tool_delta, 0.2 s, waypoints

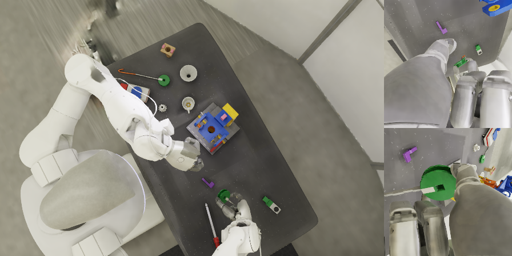R 123 1100 -113, -61 74 28, -79 -61 -10, 55, tips -54 -65 199, -52 -132 198, -23 -77 97, -4 -81 91, 15 -88 82. L 1 942 50, 35 91 22, 85 -21 -49, 36, tips -46 76 198, -44 121 198, -21 75 100, -1 76 94, 18 83 84. Camera 1322, 0 99 16, 100 0 0

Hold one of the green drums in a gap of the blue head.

R474523498488489507457 L476513501503508533499
